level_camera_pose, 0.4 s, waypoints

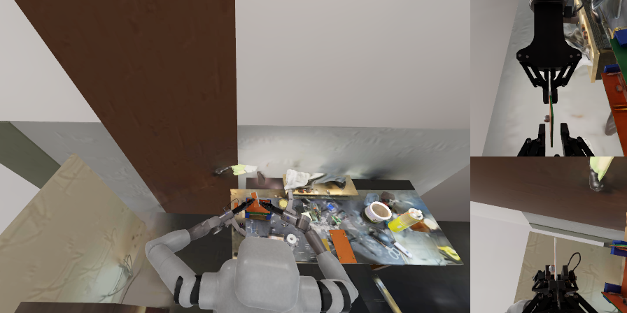R 138 1012 509, -89 -8 45, 1 98 19, 2. L 94 1013 523, 86 -11 50, 2 98 19, 20. Camera 1197, -1 76 65, 100 1 0
R534753377411492545501598519002 L523753381586489550502598519020

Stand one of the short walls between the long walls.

R534753377411492545501598519000 L524753382586489550502598519000
